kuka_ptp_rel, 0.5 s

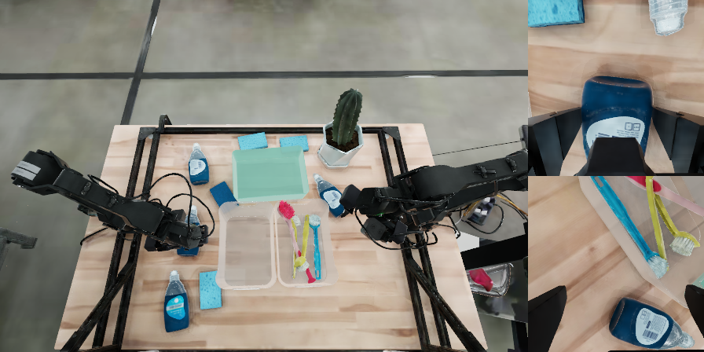R joints 11 62 54 -63 -1 -46, -44 -234 170, -7 34 -94, 54 80 25, 79. L joints -19 77 30 -36 1 -113, -70 260 23, -6 -16 -98, -7 98 -16, 70. Camera -255 13 928, 42 1 -91, 0 -100 -1

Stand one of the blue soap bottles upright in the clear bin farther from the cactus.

R: GRIP(79.3)
L: PTP_REL {A1 8.77, A2 -1.44, A3 -0.53, A4 -1.04, A5 7.25, A6 8.60}
L: GRIP(79.8)
